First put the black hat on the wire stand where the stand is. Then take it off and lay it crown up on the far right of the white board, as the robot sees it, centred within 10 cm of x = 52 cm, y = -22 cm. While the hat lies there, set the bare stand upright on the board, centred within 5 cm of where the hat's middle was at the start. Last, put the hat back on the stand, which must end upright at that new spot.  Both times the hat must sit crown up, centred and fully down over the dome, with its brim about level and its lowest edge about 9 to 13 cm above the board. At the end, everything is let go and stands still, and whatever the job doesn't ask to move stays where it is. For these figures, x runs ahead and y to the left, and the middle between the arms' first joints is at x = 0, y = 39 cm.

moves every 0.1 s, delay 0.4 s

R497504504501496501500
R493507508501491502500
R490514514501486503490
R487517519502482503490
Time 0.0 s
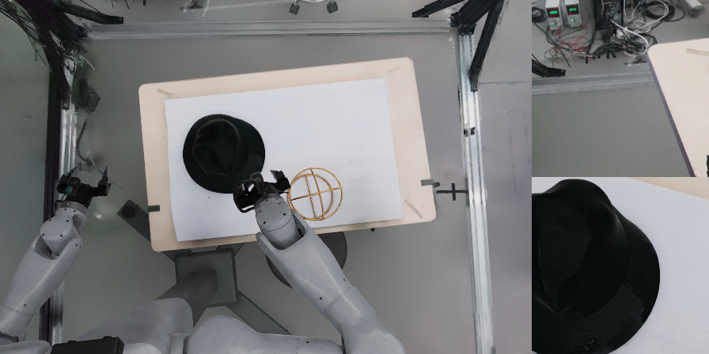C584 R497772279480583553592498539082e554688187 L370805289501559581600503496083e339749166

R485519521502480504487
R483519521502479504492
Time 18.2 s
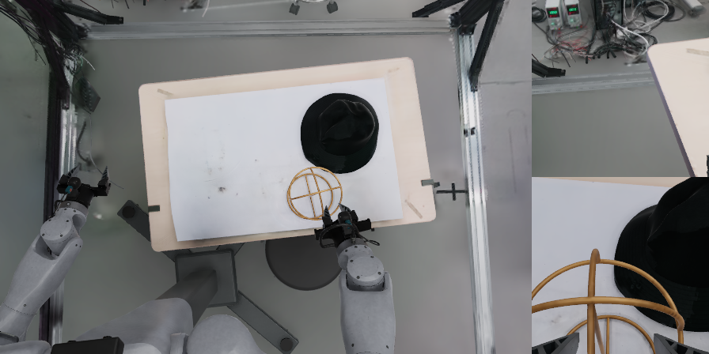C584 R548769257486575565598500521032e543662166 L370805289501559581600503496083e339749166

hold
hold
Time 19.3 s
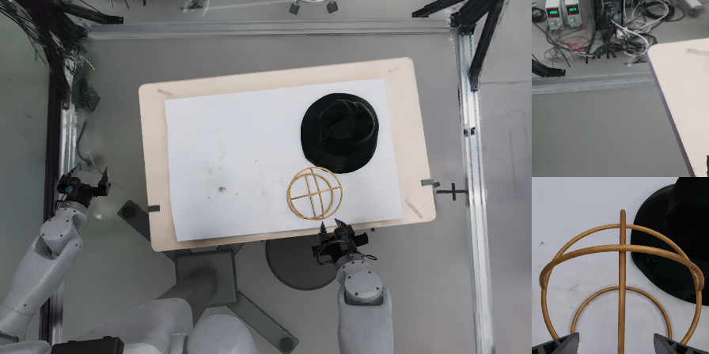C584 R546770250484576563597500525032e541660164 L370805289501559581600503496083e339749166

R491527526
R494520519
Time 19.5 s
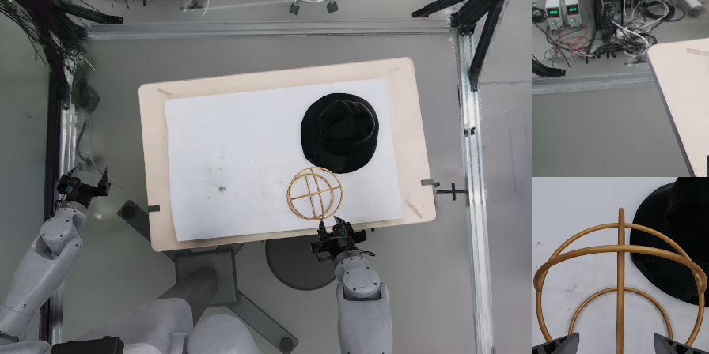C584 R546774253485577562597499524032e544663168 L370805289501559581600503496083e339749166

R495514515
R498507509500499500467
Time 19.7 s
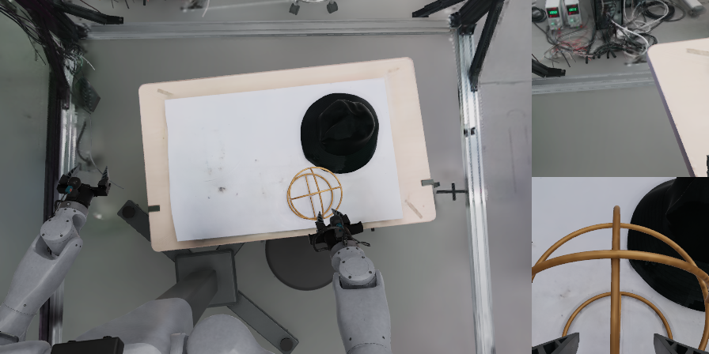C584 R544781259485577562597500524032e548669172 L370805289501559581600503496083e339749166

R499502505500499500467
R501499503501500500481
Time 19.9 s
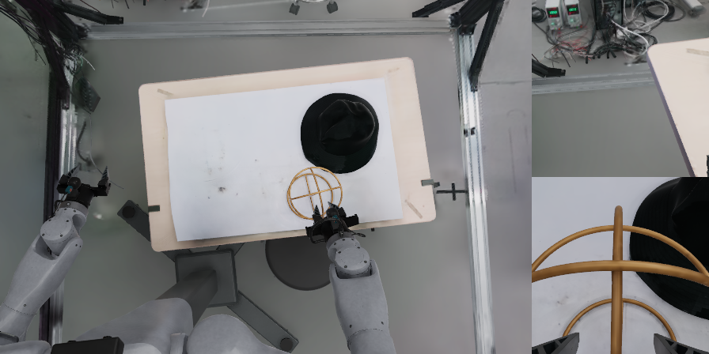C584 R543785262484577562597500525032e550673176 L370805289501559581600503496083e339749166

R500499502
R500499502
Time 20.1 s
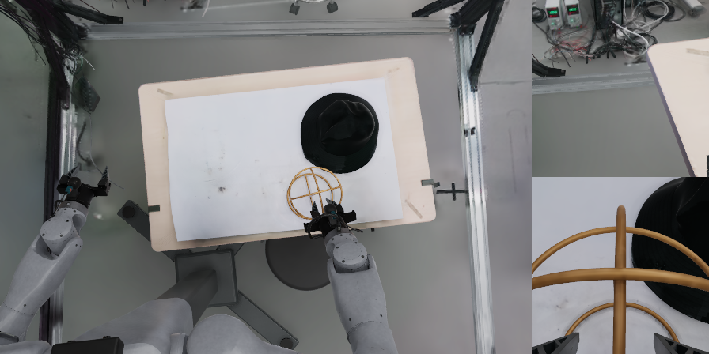C584 R542787264484577562597500525019e551675177 L370805289501559581600503496083e339749166

R500499502
hold
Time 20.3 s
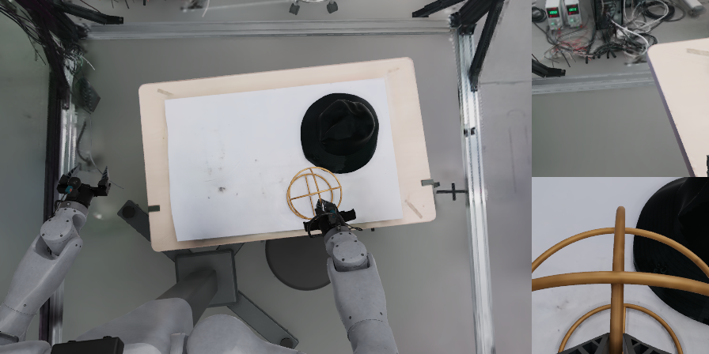C584 R542787264484577562597500525005e551675177 L370805289501559581600503496083e339749166

hold
hold
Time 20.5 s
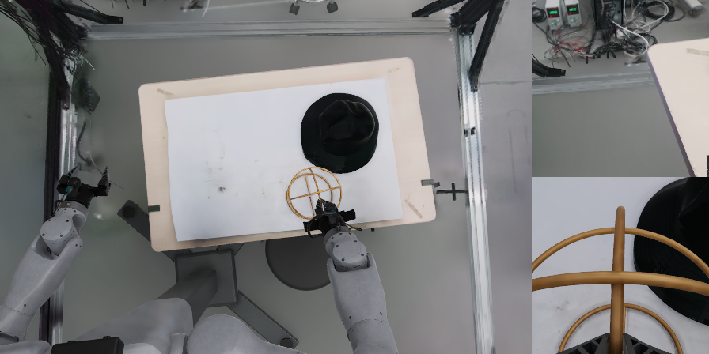C584 R542787264484576562597500525005e551676178 L370805289501559581600503496083e339749166

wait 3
R500489500
R500479500
R485470509500501500496
R470468516
R452474524501501500496
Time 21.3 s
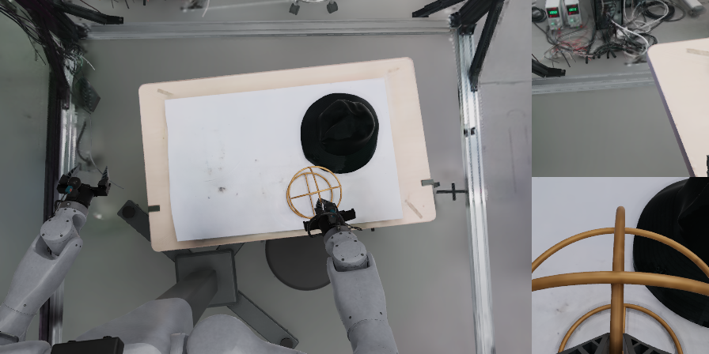C584 R542786264484577562597500525005e551675177 L370805289501559581600503496083e339749166

R446484527501502500496
R437491528501501502496
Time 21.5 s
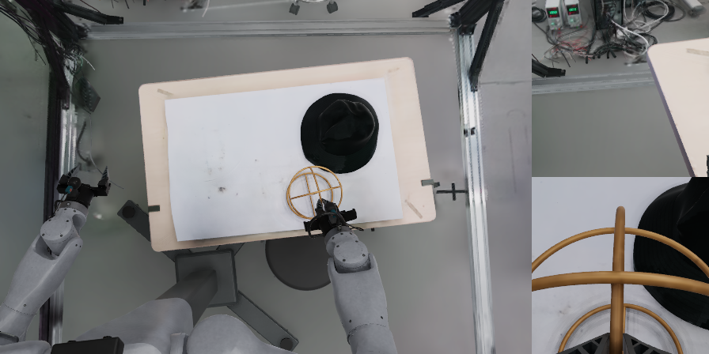C584 R541781265485578561597500524005e550673175 L370805289501559581600503496083e339749166

R435493529
R435495529501500501496
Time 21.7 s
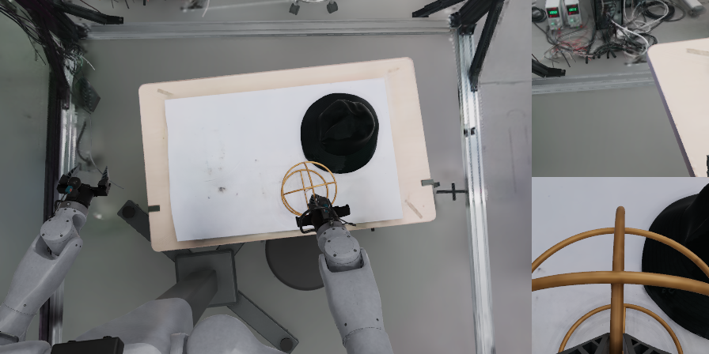C584 R533776269487577562598499522005e550673174 L370805289501559581600503496083e339749166

R434497529501501501496
R430499528501500502496
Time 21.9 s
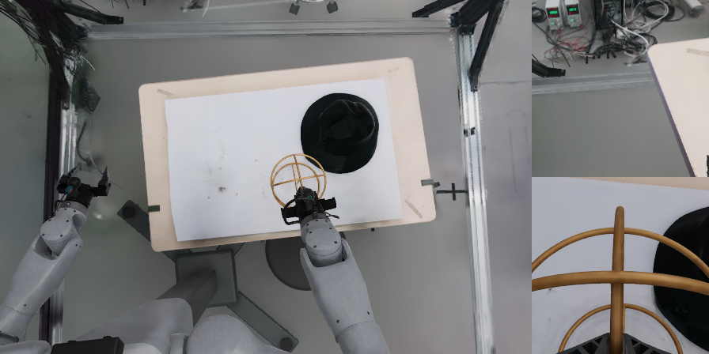C584 R522774275489577563598499519005e551676177 L370805289501559581600503496083e339749166

R430499528501500503496
R430499528500500503496
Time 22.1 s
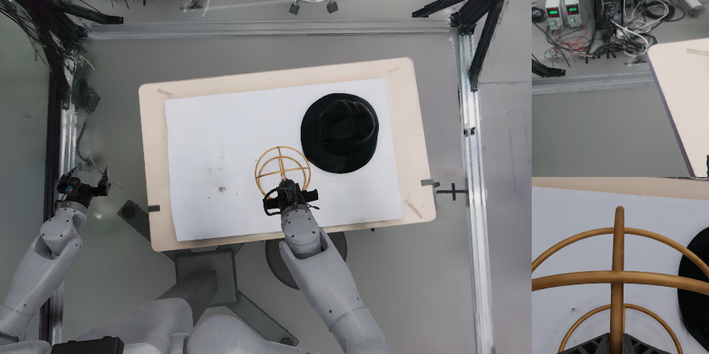C584 R512773281491577563599498517005e553683183 L370805289501559581600503496083e339749166

R432500528500500502496
R435505527501500502496
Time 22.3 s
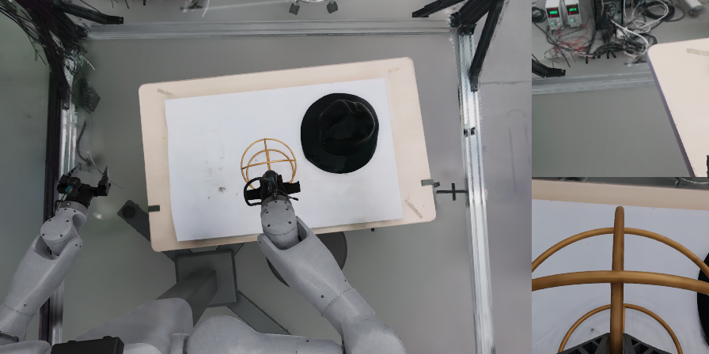C584 R503774285492577563599498515005e554690190 L370805289501559581600503496083e339749166

R440511524501500502496
R462521513
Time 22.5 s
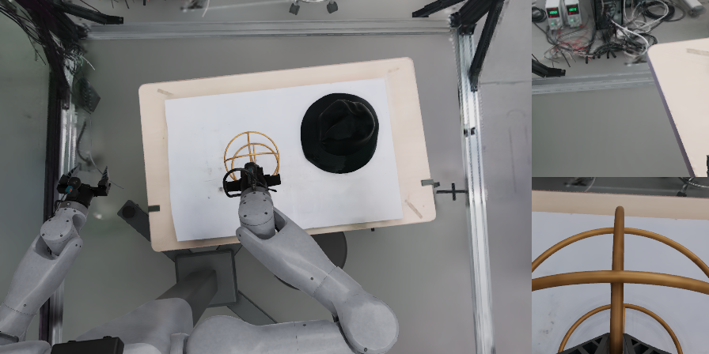C584 R488774291493577563599498513005e551703203 L370805289501559581600503496083e339749166

R481528504
R496527499
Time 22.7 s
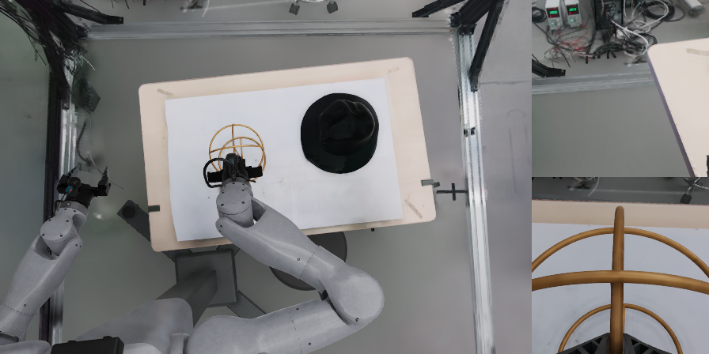C584 R476775297494577564599498511005e546713214 L370805289501559581600503496083e339749166

R499522498
R499511499
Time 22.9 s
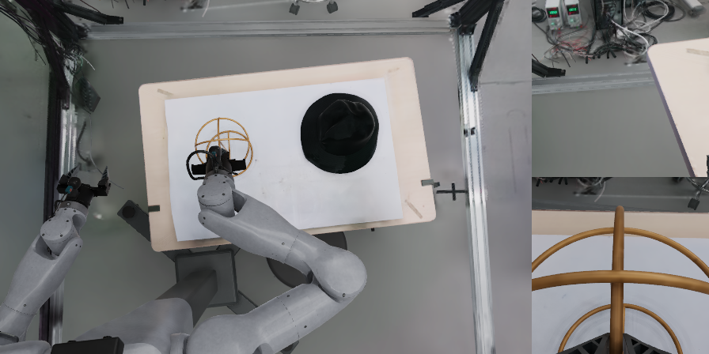C584 R467778300493576564599500512005e541719220 L370805289501559581600503496083e339749166

R500505498
R499500499
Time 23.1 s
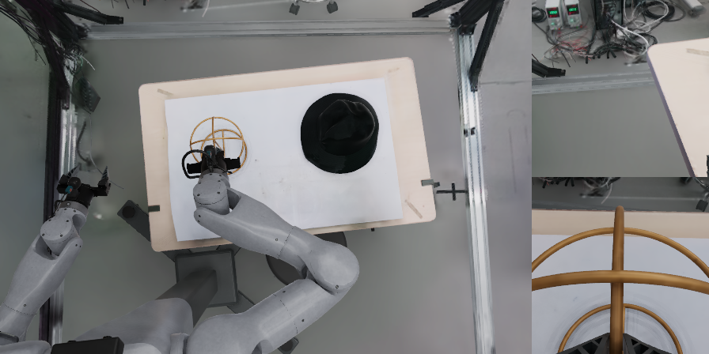C584 R467784300493577564599500511005e539722221 L370805289501559581600503496083e339749166

hold
R499500499500500500521
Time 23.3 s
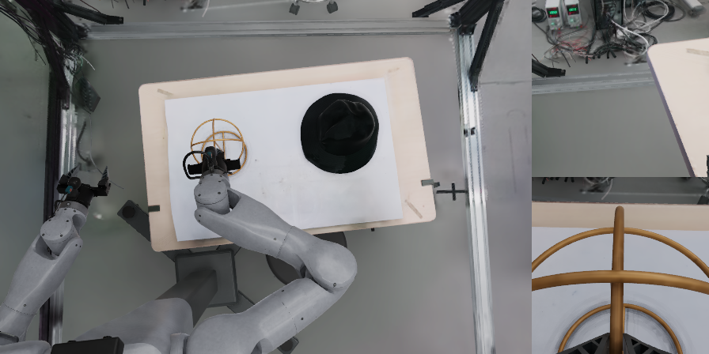C584 R467787300493577564599500512005e539723221 L370805289501559581600503496083e339749166

R499500499500500500521
R499500499500499500514
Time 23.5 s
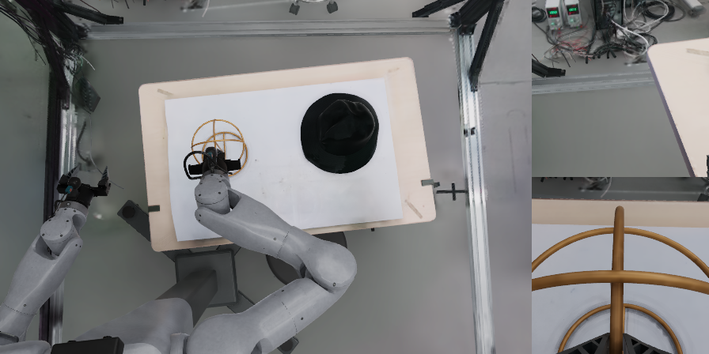C584 R467787300493577564599500511005e539723221 L370805289501559581600503496083e339749166

hold
hold
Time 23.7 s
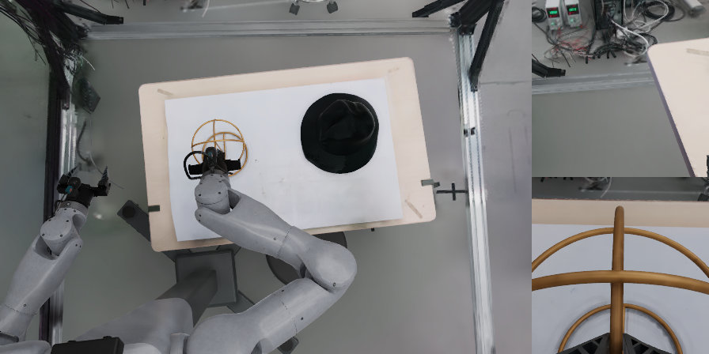C584 R467787300493577564599500511007e539723221 L370805289501559581600503496083e339749166

hold
hold
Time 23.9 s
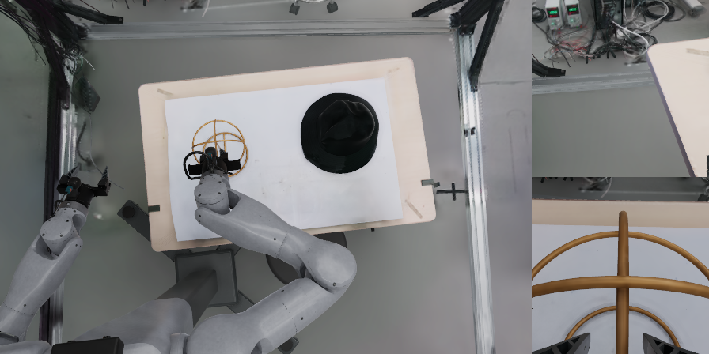C584 R467786300493577564599500512023e539723221 L370805289501559581600503496083e339749166

R500490495
R501479491
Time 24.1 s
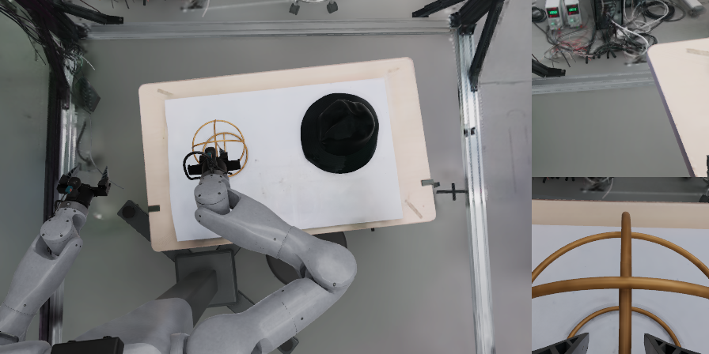C584 R466786300492577564599500512024e539722221 L370805289501559581600503496083e339749166

R516467491501501501500
R531461492502502500500
R553473502502504499500
R565487510502505499500
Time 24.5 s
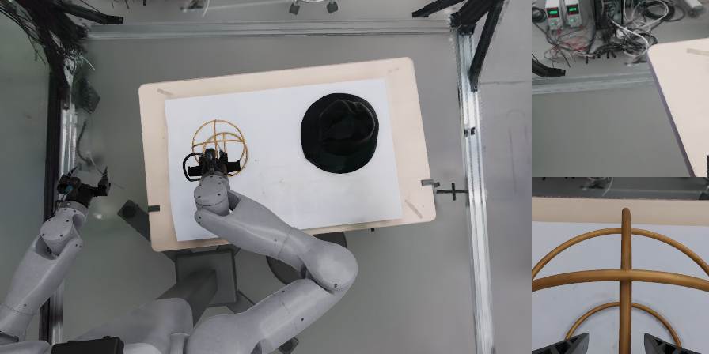C584 R466783298492577563599500512024e541721220 L370805289501559581600503496083e339749166

R576496513502507498500
R576499513502507498500
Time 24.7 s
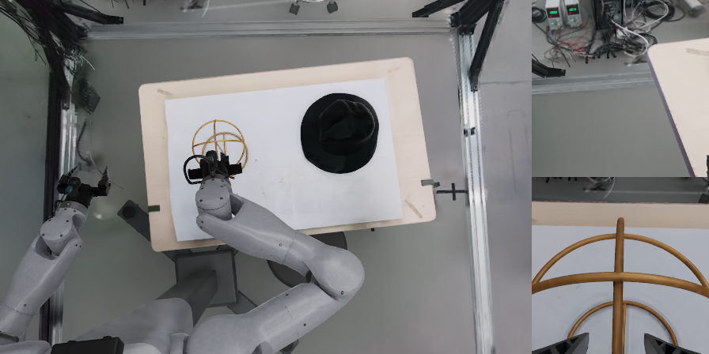C584 R472776296492577564599500511024e544716216 L370805289501559581600503496083e339749166

R576504512502506499500
R575508512501506499500
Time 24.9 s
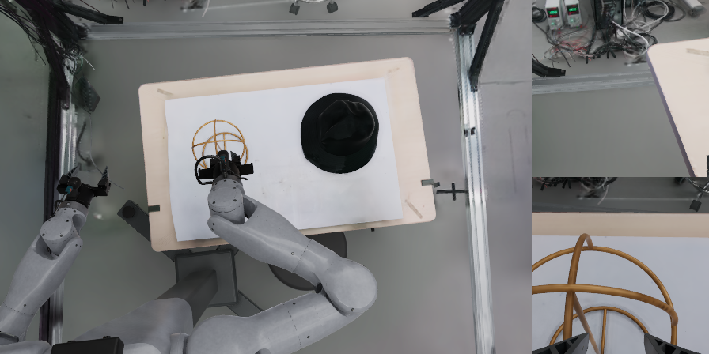C584 R482773298493576565600501510024e549709209 L370805289501559581600503496083e339749166

R575515510501507498506
R572517510501507498506
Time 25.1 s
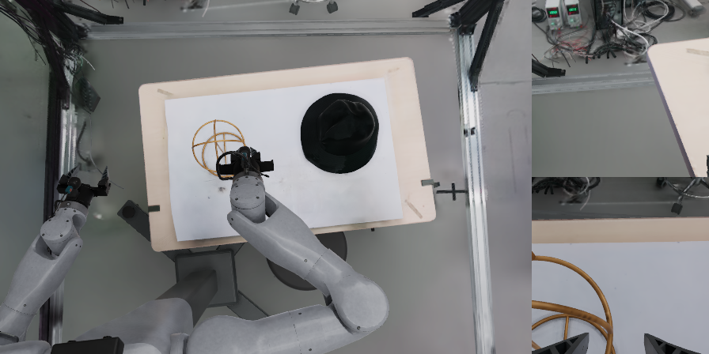C584 R496772300495575566600501506024e552703203 L370805289501559581600503496083e339749166

R570522508500506499508
R568523510501505499505
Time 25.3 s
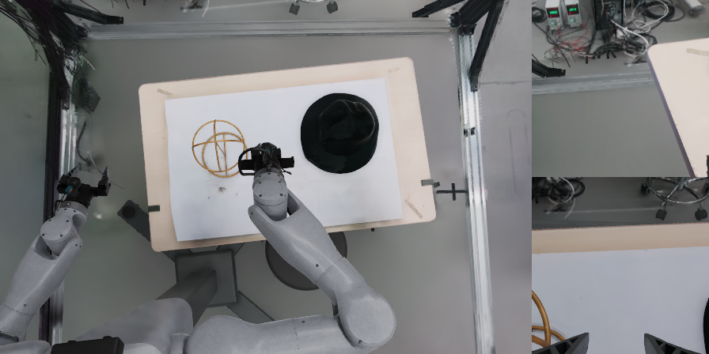C584 R510773303497574567600501503024e553699199 L370805289501559581600503496083e339749166

R567526509501505499507
R565527509501506500505
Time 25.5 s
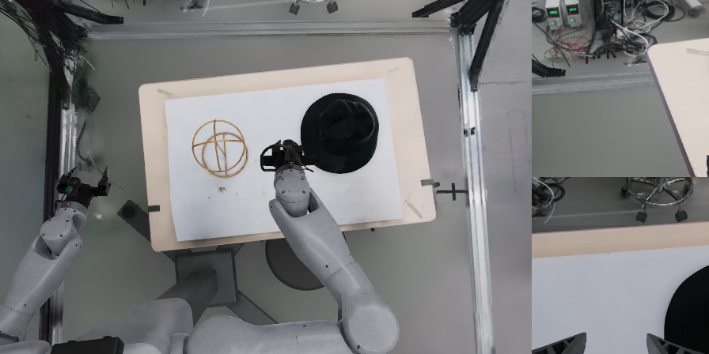C584 R524777306500573568600500499029e554697197 L370805289501559581600503496083e339749166

R557525508501505500506
R550522507501504499500
